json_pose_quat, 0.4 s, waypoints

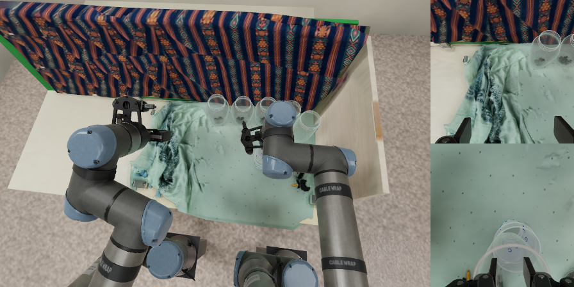R 412 -89 231, 0 0 -100, 97 26 0, 32. L 371 283 433, 47 1 -88, 1 -100 0, 87. Camera 112 12 1097, 34 10 -93, 12 -99 -6
{"right": {"position": [0.412, -0.089, 0.231], "rotation": [0.001, 0.608, 0.794, -0.001], "gripper": 0.032}, "left": {"position": [0.371, 0.283, 0.433], "rotation": [0.004, -0.970, -0.006, -0.244], "gripper": 0.087}}

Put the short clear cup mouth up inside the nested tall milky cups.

{"right": {"position": [0.420, -0.092, 0.230]}, "left": {"gripper": 0.088}}
